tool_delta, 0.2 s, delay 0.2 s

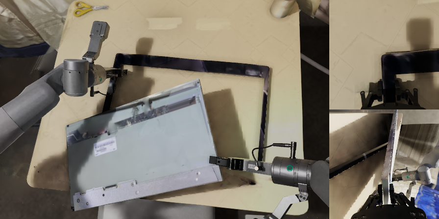R 30 704 88, -86 46 21, -49 -87 -9, 13. L -278 840 406, 10 87 48, 98 -1 -17, 23. Camera 857, -13 95 30, 99 13 0

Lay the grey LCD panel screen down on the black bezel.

R473498497499502498487 L474512487499500501477
